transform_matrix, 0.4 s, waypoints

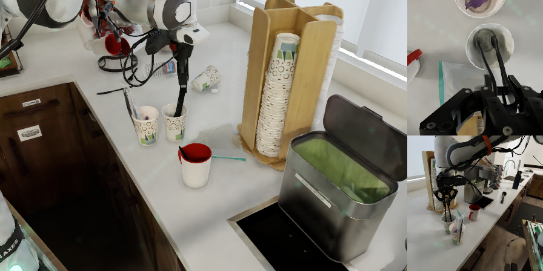R 649 93 198, 1 0 -100, 71 70 0, 24. Camera -33 -613 749, 59 53 -61, 68 -73 1
matrix: -0.702 0.712 0.009 0.649 0.712 0.702 -0.004 0.093 -0.009 0.004 -1.000 0.198; gripper: 0.024

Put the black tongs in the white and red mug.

matrix: -0.701 0.713 0.001 0.639 0.713 0.701 0.000 0.082 -0.001 0.001 -1.000 0.310; gripper: 0.000
